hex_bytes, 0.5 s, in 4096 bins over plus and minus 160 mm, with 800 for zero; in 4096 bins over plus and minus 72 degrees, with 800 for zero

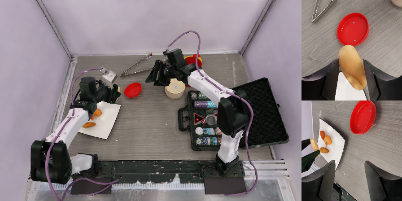R -14 775 559, -67 62 41, 72 69 13, 48. L -197 798 516, 51 46 73, 81 4 -59, 39. Camera 971, -2 87 50, 100 3 0

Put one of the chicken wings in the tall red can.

75165E8209F276F73273395C9188196D293698FFFF
